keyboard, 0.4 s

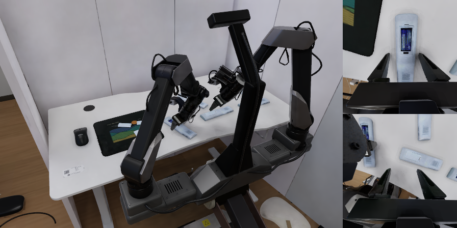R 205 589 877, -36 86 36, 72 1 70, 67. L 32 673 843, -31 91 29, 72 2 69, 72. Camera 694, 0 59 81, 100 0 0

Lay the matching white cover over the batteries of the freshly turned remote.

R> a14 f7 s10 L> a48 r31 w5 k3 q8 l4
